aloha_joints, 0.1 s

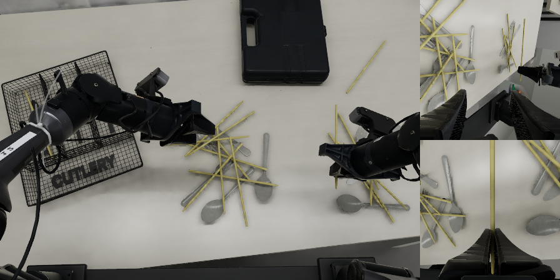R joints -11 78 -39 21 57 -8, 213 -274 123, 7 29 -96, -24 -92 -30, 4. L joints -24 99 -61 -64 54 15, 273 2 190, -2 -78 -62, 0 -62 78, 48. Camera -2 0 849, 37 -3 -93, -3 -100 2
[-0.419, 1.729, -1.066, -1.115, 0.941, 0.259, 0.48, -0.185, 1.369, -0.686, 0.361, 1.000, -0.142, 0.04]

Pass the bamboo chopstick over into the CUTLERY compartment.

[-0.429, 1.758, -1.083, -1.126, 0.911, 0.280, 0.48, -0.096, 1.361, -0.646, 0.547, 0.968, -0.209, 0.00]
